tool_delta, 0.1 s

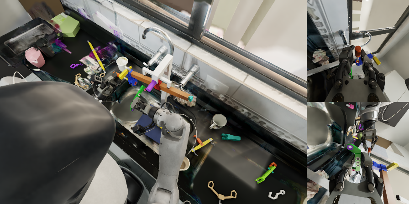R -91 749 373, -77 32 56, -41 -91 -5, 18. L -186 711 509, 64 -45 62, -37 -89 -26, 16. Camera 931, 0 89 45, 100 0 0

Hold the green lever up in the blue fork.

R493506510495500502482 L501499499500501500484
